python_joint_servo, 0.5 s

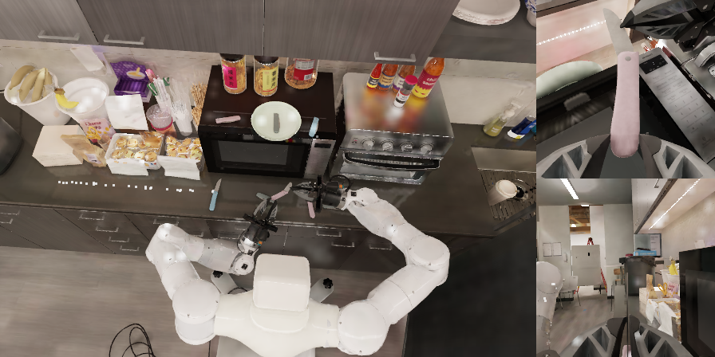R joints 2 -39 -30 -84 105 -32 61, 447 -31 236, 5 99 16, 100 -4 -7, 1. L joints 29 -52 33 -100 -7 -13 89, 435 41 136, 78 -37 50, -7 -85 -53, 20. Camera -84 34 1216, 50 3 -87, 10 -100 2
right.servo_j([0.039, -0.675, -0.531, -1.470, 1.832, -0.554, 1.070])
right.gripper.move(0.001)
left.servo_j([0.511, -0.911, 0.574, -1.737, -0.125, -0.218, 1.555])
left.gripper.move(0.020)

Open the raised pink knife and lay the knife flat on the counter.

right.servo_j([-0.116, -0.701, -0.436, -1.412, 1.910, -0.643, 1.152])
right.gripper.move(0.000)
left.servo_j([0.734, -0.988, 0.333, -1.626, -0.042, -0.310, 1.549])
left.gripper.move(0.000)
